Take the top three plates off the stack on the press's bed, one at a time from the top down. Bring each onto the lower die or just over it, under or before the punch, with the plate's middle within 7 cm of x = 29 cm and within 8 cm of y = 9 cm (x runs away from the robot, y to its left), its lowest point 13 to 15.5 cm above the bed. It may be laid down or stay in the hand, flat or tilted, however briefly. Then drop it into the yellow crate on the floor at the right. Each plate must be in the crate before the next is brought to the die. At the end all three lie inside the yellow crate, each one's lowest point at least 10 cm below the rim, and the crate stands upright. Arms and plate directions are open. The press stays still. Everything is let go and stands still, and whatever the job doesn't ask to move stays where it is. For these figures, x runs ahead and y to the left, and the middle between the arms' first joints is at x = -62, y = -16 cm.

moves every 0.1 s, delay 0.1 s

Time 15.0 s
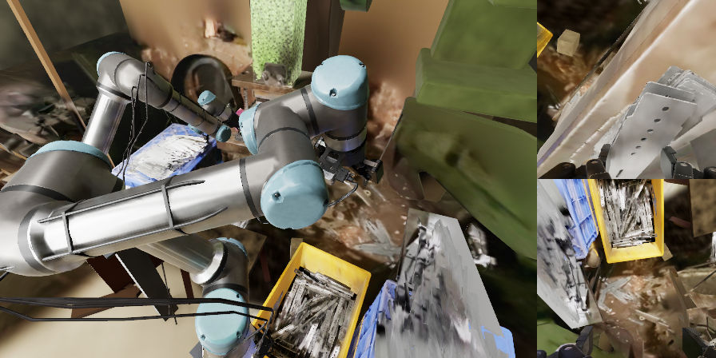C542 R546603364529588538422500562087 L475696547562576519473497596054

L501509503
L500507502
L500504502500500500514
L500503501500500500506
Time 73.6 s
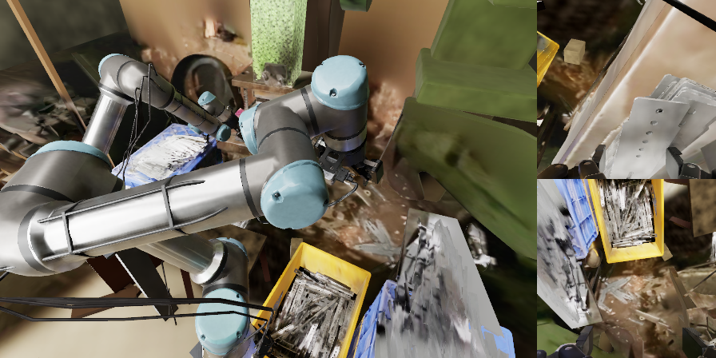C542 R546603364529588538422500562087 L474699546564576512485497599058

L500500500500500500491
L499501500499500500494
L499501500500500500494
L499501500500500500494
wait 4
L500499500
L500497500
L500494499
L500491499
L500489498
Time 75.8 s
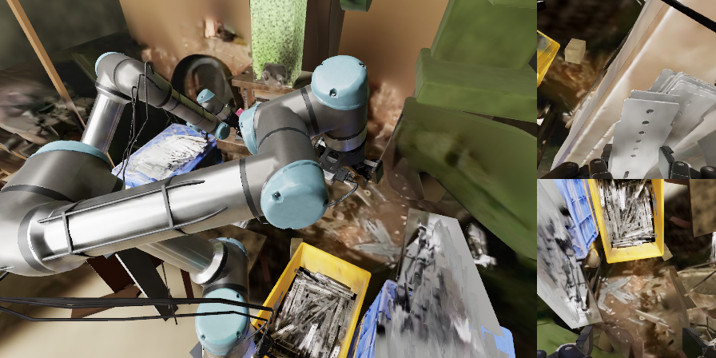C542 R546603364529588538422500562087 L474696545564576512485497599050

hold
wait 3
L499498496
L497495492
L495487482
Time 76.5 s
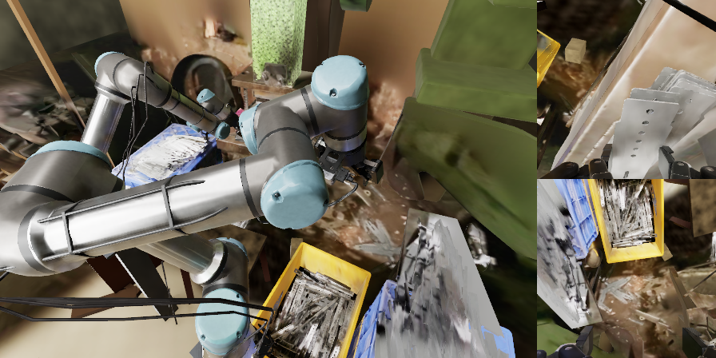C542 R546603364529588538422500562087 L474695545564576512485497599050

L493479472
L501464471
L509452471
L519440475
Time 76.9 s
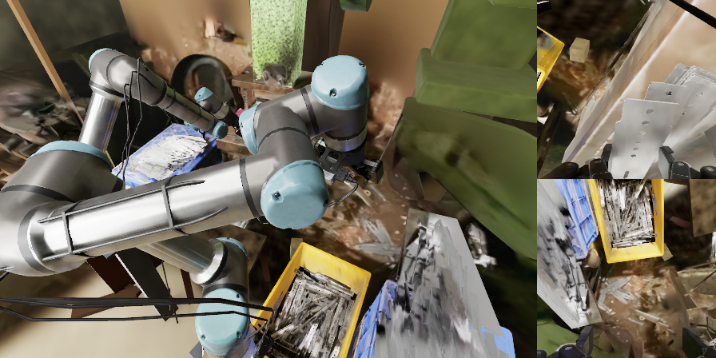C542 R546603364529588538422500562087 L473690540564576512485497599050

L526432478
L532435485499498500490
L536440492500496500490
L540457503500490500490
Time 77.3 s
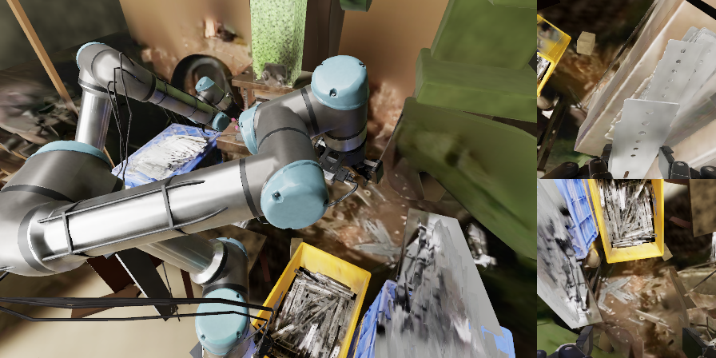C542 R546603364529588538422500562087 L479675535564576512485497599050

L543472513500486500490
L546486522500481500490
L549495528500479500490
L548503530500478500490
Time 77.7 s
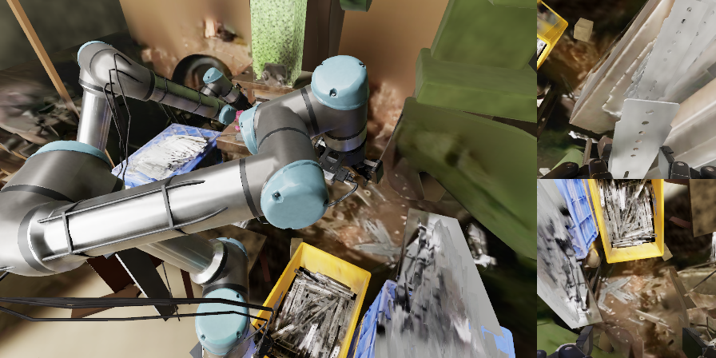C542 R546603364529588538422500562087 L489666537562576518475497597050

L546505530500478500490
L537505525500482500490
L529505520500486500490
L519504513500491500490
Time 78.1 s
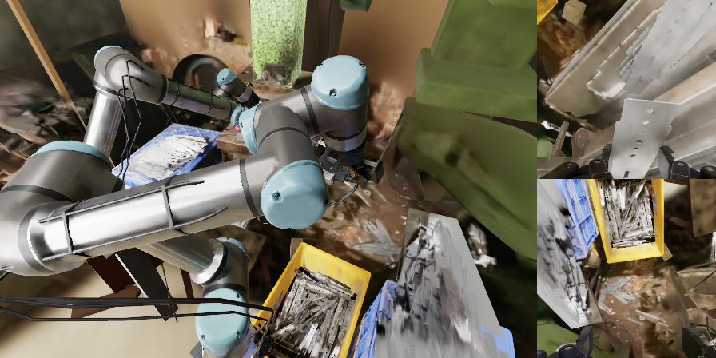C542 R546603364529588538422500562087 L500667544558576529458497591050

L511504508500494501490
L506504504500497501490
L503503502
L501503501
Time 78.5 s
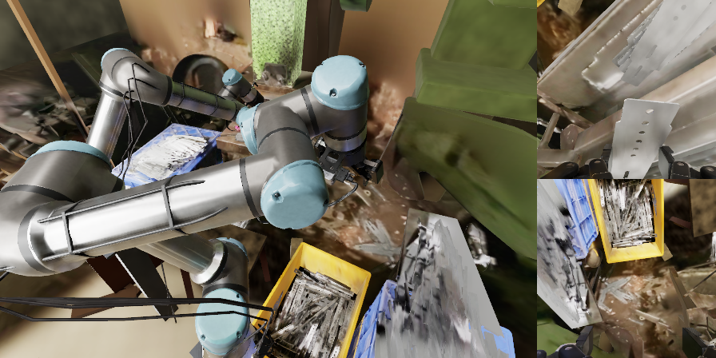C542 R546603364529588538422500562087 L503667546556576532453497588050

L500503500
L500503500
L500502500
hold
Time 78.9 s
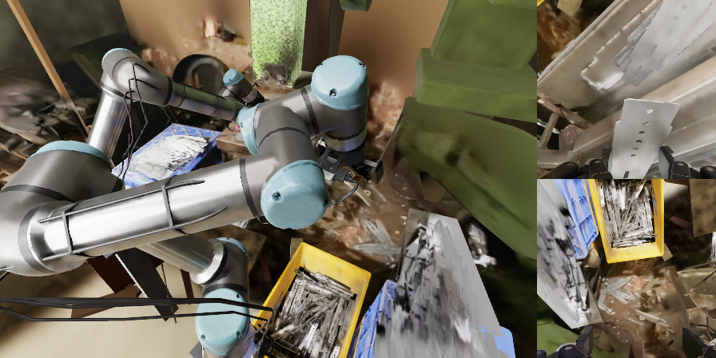C542 R546603364529588538422500562087 L504667546556576533453497588050

hold
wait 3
L500499494
L500499488499501500490
L501499471499502500490
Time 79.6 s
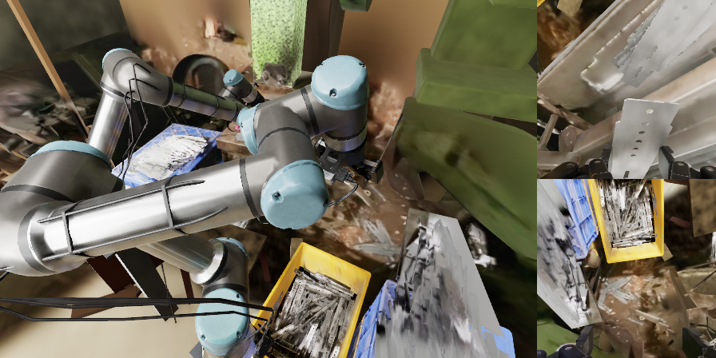C542 R546603364529588538422500562087 L504668546555577532453497588050

L501497455499503500490
L503496432498505500490
L503496413498507501490
L505499399498508501490
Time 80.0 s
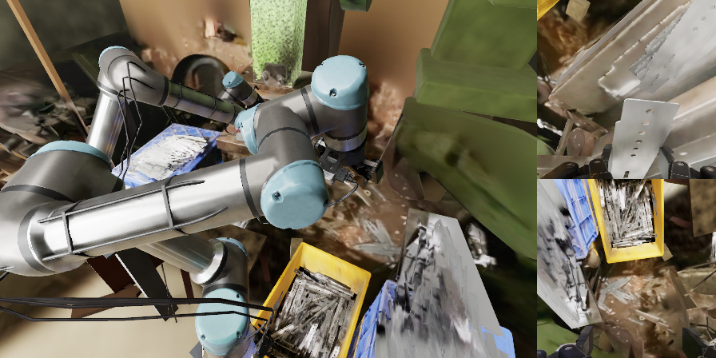C542 R546603364529588538422500562087 L504668536556577530455498589050

L507503390498509501490
L511512387498509502490
L514521387498510502490
L520533391498510502490
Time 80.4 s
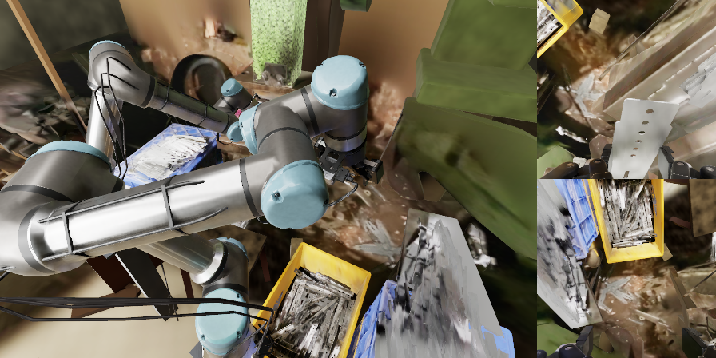C542 R546603364529588538422500562087 L506669511557578524462499592050

L524543395499510502490
L528552400499510502490
L531559403499510502490
L532565405499510502490
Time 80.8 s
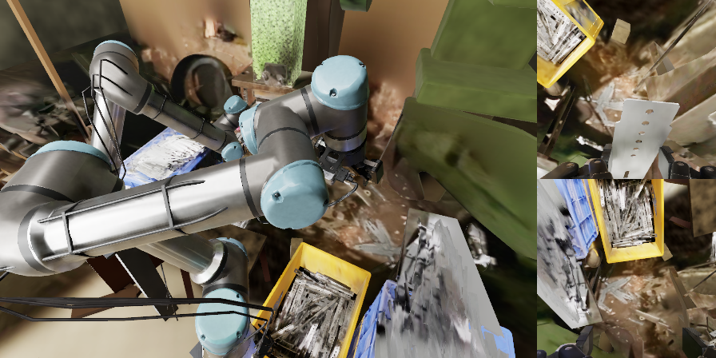C542 R546603364529588538422500562087 L512678485558580519470500595050

L533568407500510502490
L534569407500511502490
L534569408500511502490
L534569408500511502490
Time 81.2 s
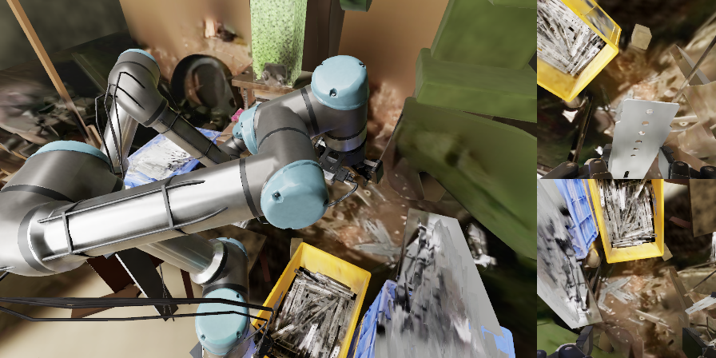C542 R546603364529588538422500562087 L521694463558581513478500598050

L534569408500510502490
L534570409500510502490
L535571410500510502490
L534574412499510502490
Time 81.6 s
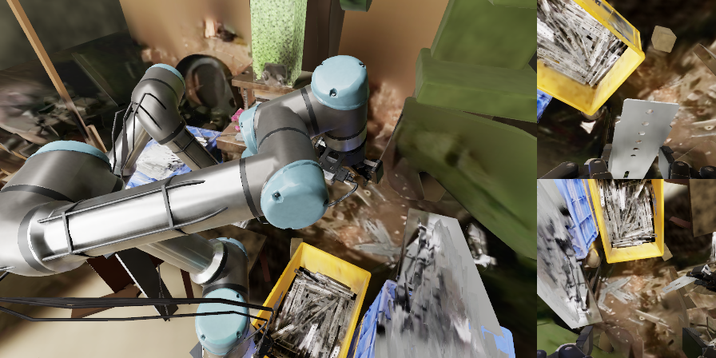C542 R546603364529588538422500562087 L529711441557582508487499599050

L533577415499510502490
L531581418499510502490
L530585422500510502490
L528590426500510503490
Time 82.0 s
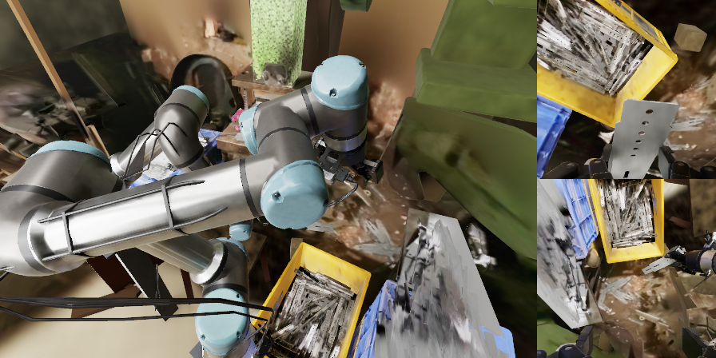C542 R546603364529588538422500562087 L538729420556583503495500600050

L526593430500510503490
L524597435500510503490
L523600439500509503490
L521602443500509503490
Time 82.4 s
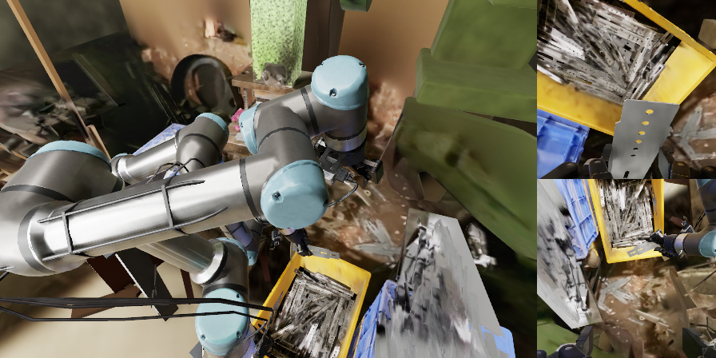C542 R546603364529588538422500562087 L544751403554584498504500600050

L519603446500509504490
L516595453500508503490
L514586459500507503490
L510567469501506503490
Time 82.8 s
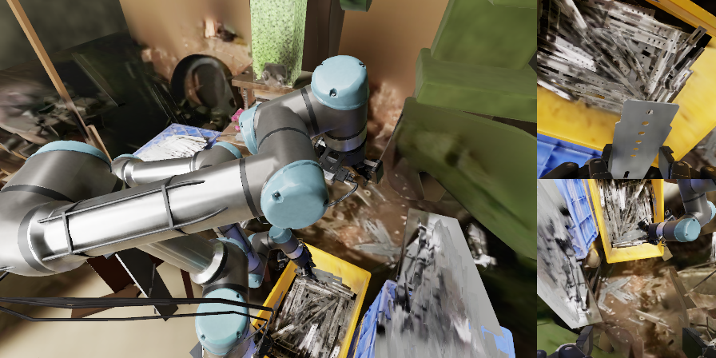C542 R546603364529588538422500562087 L550775390551586494511500599050

L508551477501504502490
L505531485500503501514
L503517491500502501514
L501508495500501500514
